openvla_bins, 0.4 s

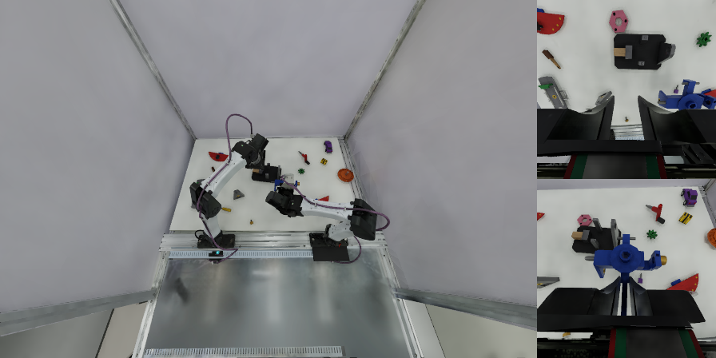R 91 58 900, 8 -56 82, 100 5 -6, 16. L -67 -65 894, 5 0 100, 99 10 -5, 44. Camera 970, -2 -49 -87

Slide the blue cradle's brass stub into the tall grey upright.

128 128 128 128 128 128 0 144 134 160 119 129 132 133
